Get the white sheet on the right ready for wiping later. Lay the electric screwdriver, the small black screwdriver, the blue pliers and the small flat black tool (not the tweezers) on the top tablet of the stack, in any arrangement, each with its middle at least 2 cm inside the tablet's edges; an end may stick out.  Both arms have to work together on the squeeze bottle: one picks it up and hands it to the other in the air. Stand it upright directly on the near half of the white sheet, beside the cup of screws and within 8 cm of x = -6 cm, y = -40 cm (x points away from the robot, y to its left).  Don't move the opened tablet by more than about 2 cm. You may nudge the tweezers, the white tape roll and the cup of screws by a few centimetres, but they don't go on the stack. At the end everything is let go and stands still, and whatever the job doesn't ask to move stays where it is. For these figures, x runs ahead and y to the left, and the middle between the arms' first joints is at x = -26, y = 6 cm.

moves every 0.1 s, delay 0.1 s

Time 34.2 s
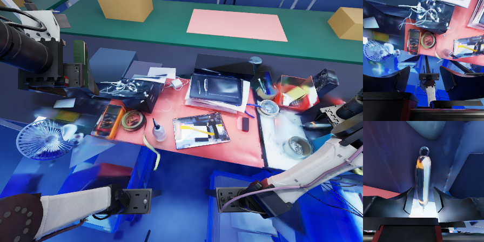C561 R668634317537593501502501400054 L431565310499589546600500502087

R500504500499500501460
R500503499499500501460
R500503499499500501460
R499503498498500501464
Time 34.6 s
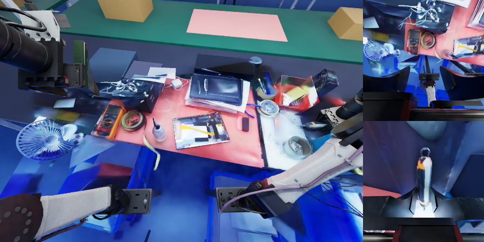C561 R668634317538593502502502400037 L431565310499589546600500502087

R499503498498500501464
R499503498499500501464
R500503498
R500503498
R500503499
R500503499
R500503499
R500503499
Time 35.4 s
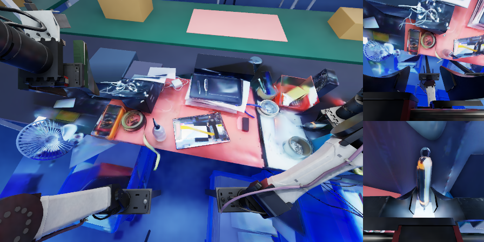C561 R668634317537593502502501400037 L431565310499589546600500502087

R500503499
R500503499
R500503499
R500503499
R500502499
R500502499
R500502499
R500502499
R500502499
R500502499
R500502499
R500502499
R500502499
R500502499
R500502499
R500502499
R500502499
R500502499
R500502499
R500494500
R500486502
R491467507499496500490
R483450512500493500490
R463433520501485499490
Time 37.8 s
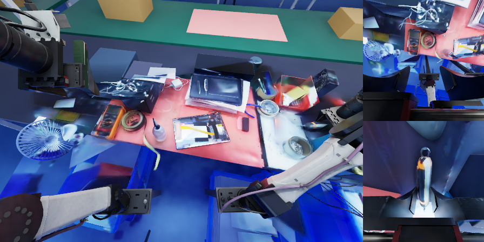C561 R667633316535594500503498400037 L431565310499589546600500502087

R447420527503478497490
R430411535505472496490
R420400538508469495490
R418408540510469495490
